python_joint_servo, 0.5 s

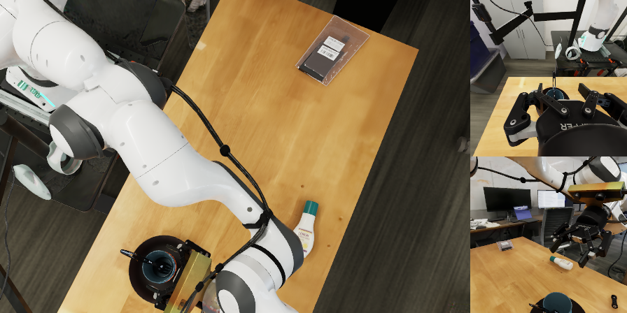R joints -14 63 -18 -47 -11 59 -33, 476 -309 253, -84 -2 -55, -2 100 0, 88. Camera 648 -285 1420, -11 22 -97, 90 44 0
arm.servo_j([-0.239, 1.102, -0.314, -0.823, -0.196, 1.027, -0.574])
arm.gripper.move(0.088)

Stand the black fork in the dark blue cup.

arm.servo_j([-0.234, 1.096, -0.318, -0.834, -0.202, 1.031, -0.574])
